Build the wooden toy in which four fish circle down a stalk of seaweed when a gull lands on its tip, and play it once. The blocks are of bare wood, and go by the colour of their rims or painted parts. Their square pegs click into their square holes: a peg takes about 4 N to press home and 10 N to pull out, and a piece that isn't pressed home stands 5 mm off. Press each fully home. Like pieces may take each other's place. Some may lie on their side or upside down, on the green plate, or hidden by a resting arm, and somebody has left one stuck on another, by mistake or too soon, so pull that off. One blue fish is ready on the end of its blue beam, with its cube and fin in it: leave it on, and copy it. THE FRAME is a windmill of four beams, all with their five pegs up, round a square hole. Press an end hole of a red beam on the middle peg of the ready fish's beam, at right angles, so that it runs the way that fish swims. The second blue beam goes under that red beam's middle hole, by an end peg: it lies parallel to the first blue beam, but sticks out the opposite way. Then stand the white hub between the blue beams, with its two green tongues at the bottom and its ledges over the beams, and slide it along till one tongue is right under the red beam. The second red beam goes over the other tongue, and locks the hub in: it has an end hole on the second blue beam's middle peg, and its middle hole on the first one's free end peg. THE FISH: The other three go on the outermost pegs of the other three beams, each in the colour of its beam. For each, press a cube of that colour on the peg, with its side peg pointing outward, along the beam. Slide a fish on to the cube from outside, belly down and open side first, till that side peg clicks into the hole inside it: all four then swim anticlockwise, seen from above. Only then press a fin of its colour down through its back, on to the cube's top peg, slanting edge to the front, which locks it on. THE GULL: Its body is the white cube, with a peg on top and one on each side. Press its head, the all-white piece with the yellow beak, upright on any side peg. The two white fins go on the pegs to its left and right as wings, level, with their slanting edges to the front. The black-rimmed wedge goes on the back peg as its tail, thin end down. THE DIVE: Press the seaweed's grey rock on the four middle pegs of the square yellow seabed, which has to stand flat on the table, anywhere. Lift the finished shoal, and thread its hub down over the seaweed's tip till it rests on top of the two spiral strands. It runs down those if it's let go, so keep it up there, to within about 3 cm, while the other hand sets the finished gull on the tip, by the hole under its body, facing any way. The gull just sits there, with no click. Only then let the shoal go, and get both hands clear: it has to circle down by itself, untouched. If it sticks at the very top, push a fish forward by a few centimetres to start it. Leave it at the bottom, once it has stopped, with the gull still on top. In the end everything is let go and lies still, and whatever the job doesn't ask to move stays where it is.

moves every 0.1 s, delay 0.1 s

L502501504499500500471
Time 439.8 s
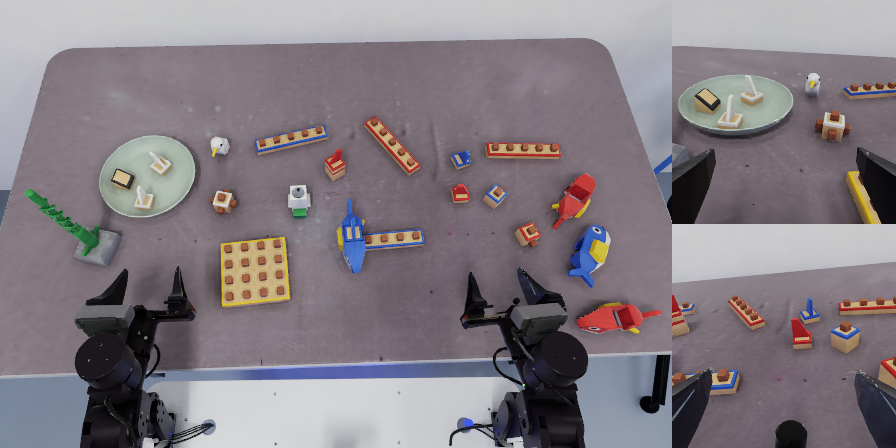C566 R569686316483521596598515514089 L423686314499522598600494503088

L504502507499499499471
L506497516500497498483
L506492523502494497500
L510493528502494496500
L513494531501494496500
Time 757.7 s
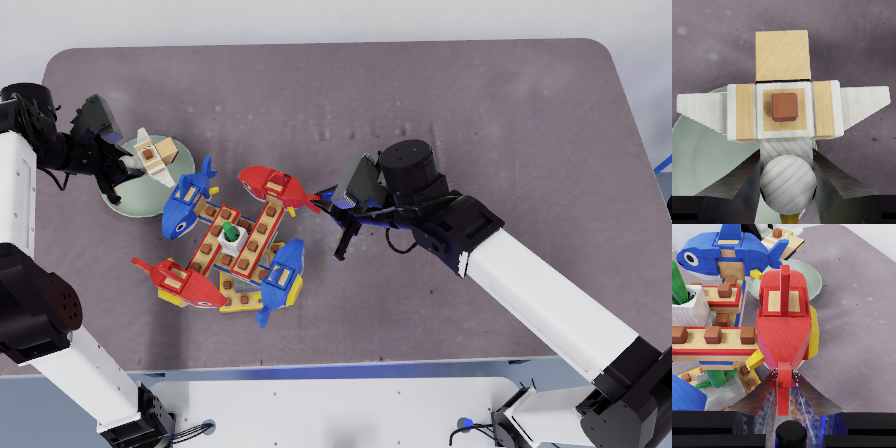C566 R492656334421551534539500592008 L411675356539585535552511415028

L471449456505488499490
L476449453505488499490
L482448450506488500490
L487447449506488501490
L500452457506490500490
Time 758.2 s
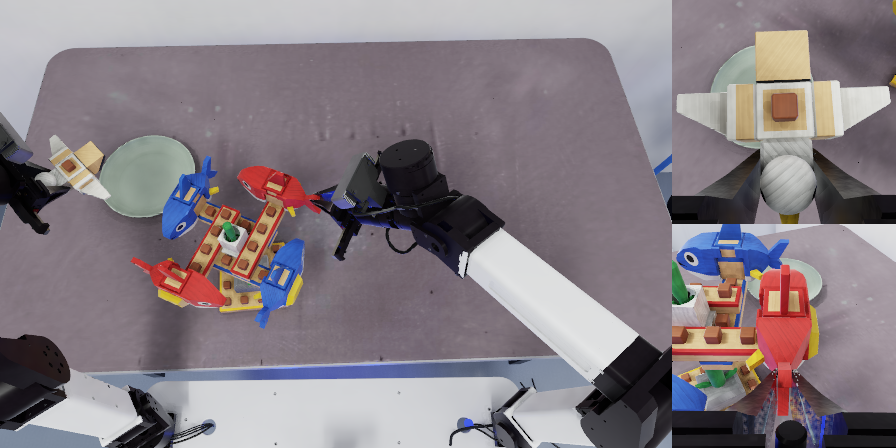C566 R492656334421551534539500592008 L396650335527582550569520430028

L511458464504493499490
L536470483502500496490
L554480498500505494490
L569488505497509493490
L572491504496510493490
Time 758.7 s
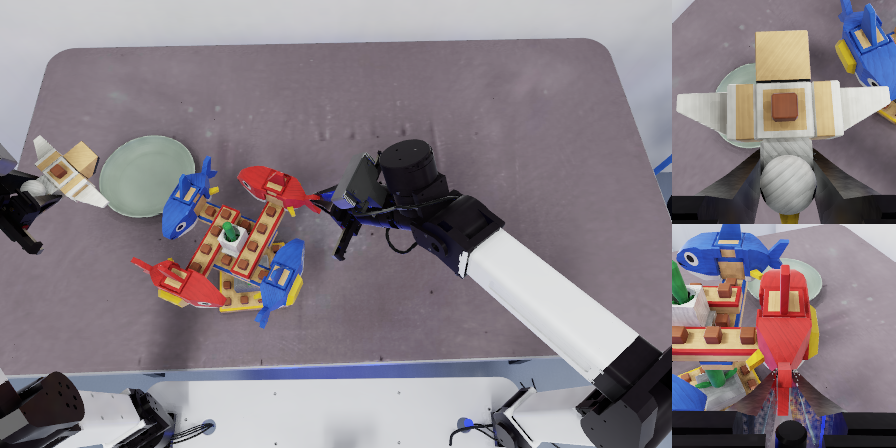C566 R492656334421551534539500592008 L409635325527580553570521432028

L574492496496511493490
L574492490496511494490
L570495483495511495490
L565498480494510495490
L548511483493508498490
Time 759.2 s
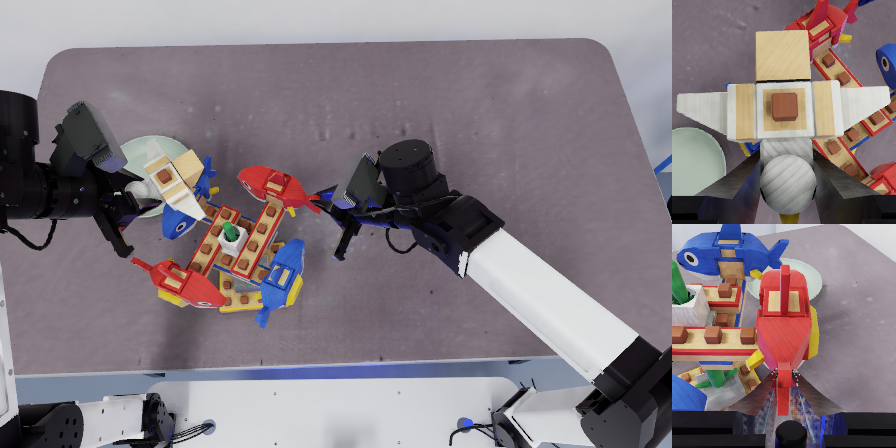C566 R492656334421551534539500592008 L444632320544581538554510417028

L533522488491505500490
L516528495492502502490
L507529500495500501490
L501521501498500501490
L501512501
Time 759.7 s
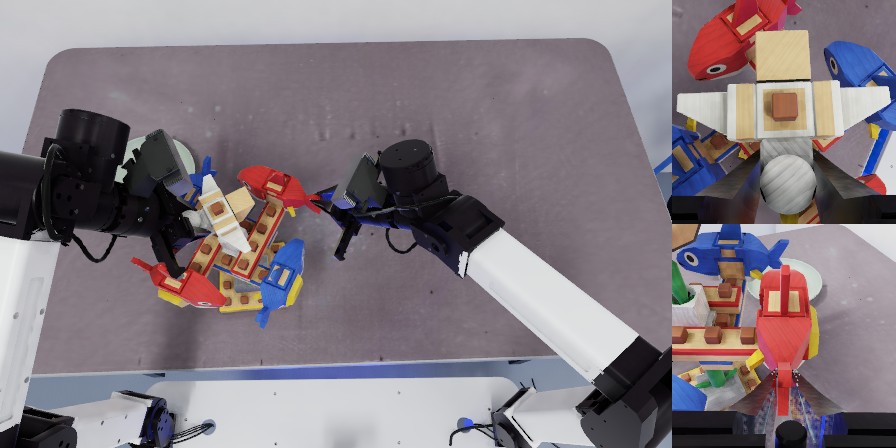C566 R492656334421551534539500592008 L455644315544587523548499412028

L502503501
L502499501
L501498501
L501498501
L501498501
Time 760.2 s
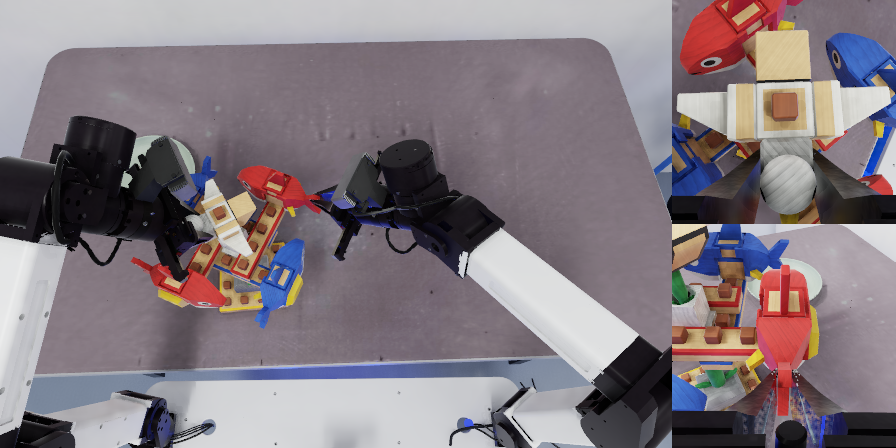C566 R492656334421551534539500592008 L455647315544587523548499412028

L501499501
hold
hold
hold
L501500500
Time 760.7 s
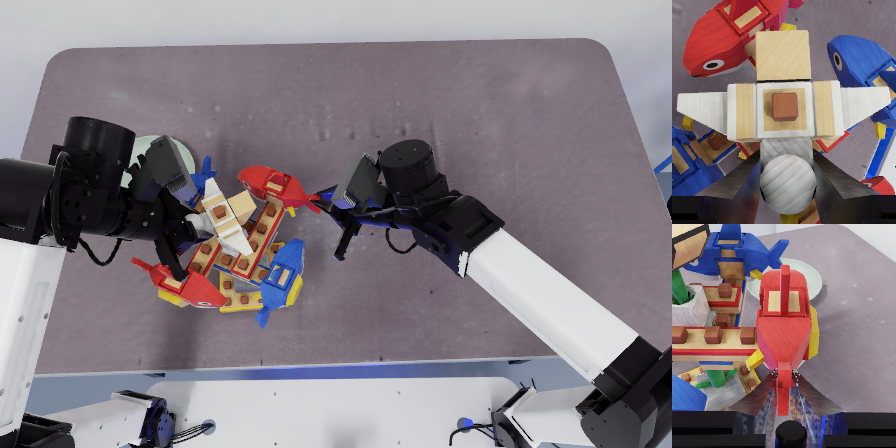C566 R492656334421551534539500592008 L456646316544586524548500412028

L500501501
L500504501
L499506501501500499490
L500506500
L500505501
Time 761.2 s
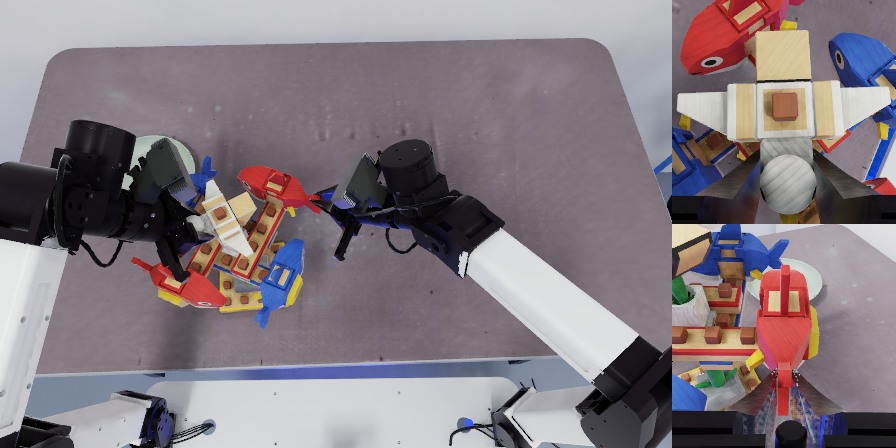C566 R492656334421551534539500592008 L455648316545586524548499413028

L500506501
L500508500499500501490
L500507500
L499506499
L499503500
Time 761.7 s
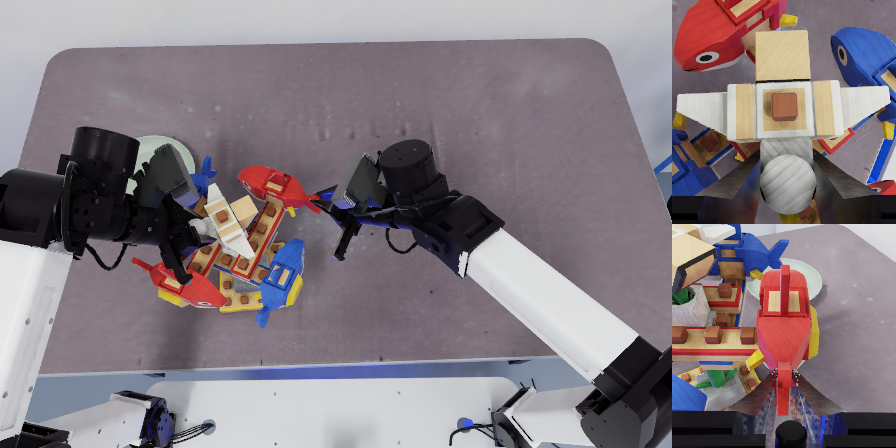C566 R492656334421551534539500592008 L456651316545586524548499412028

hold
hold
hold
L500500500500500500517
L501500500500500499517
L501500500500500499515
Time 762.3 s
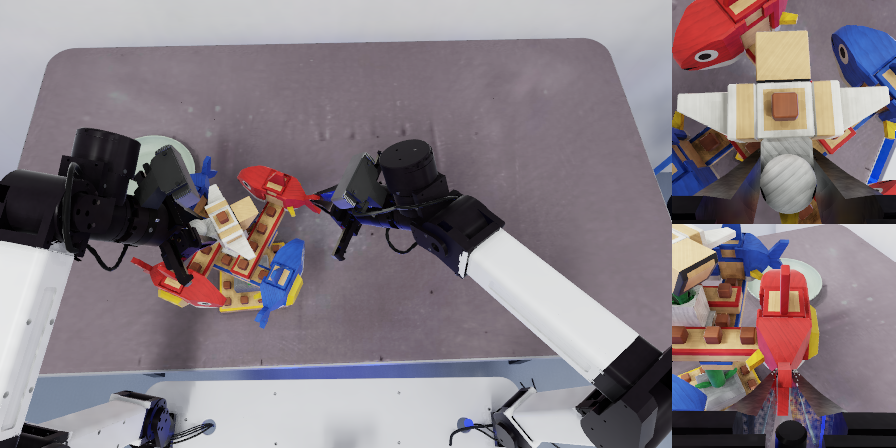C566 R492656334421551534539500592008 L456651316545586524548499412035

L500500500
hold
hold
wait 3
L498496497499500501500
L496492495
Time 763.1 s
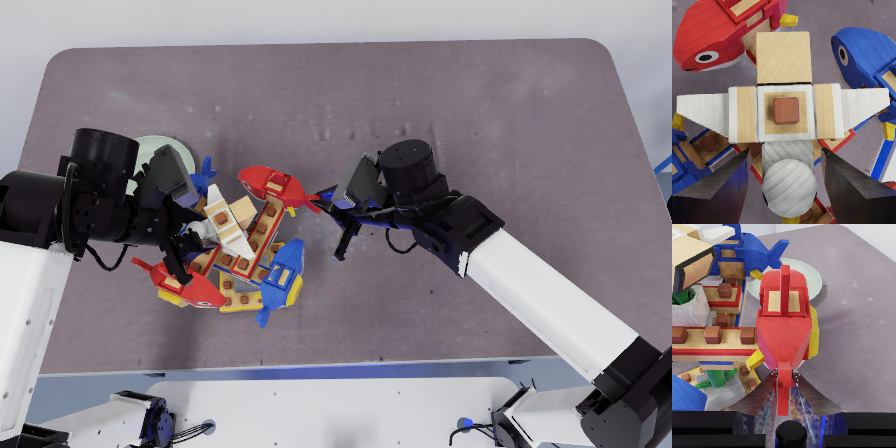C566 R492656334421551534539500592008 L456651316546586524548498413044

L485483493500498502500
L476478493500497503500
L457481495503489507500
L443489497504482510500
L429497495505474515500
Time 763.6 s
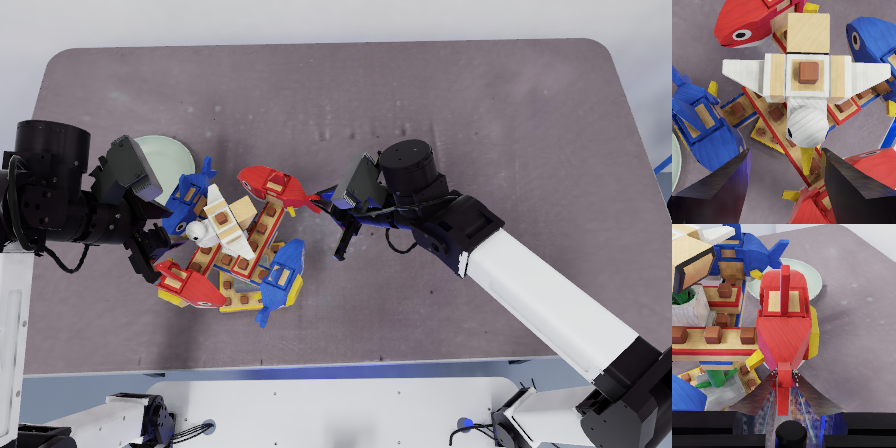C566 R492656334421551534539500592008 L444643314539587531558503418044

L424500492506470517500
L423503484505468518500
L425503479504468518500
L432502470502469517500
L438502466501470517500
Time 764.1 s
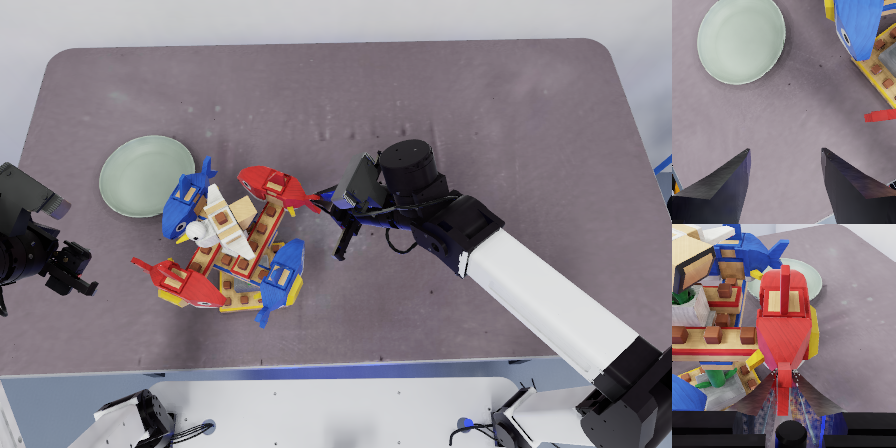C566 R492656334421551534539500592008 L409643307497588546586526456044

L456502471500477513500
L471501480500484509500
L486499490500492504500
L493499496500497502500
L497499499
